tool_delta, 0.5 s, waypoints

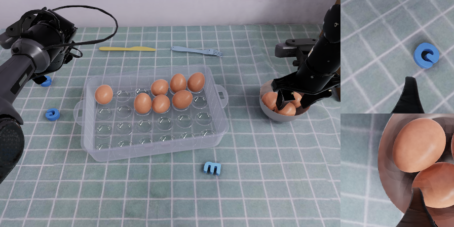R 267 485 401, -7 99 9, 99 6 13, 52. L -316 472 504, -47 80 38, 59 -4 81, 55. Camera 543, -1 79 61, 100 2 0

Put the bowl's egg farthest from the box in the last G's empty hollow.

R502498528501499501499 L500500500500499500499
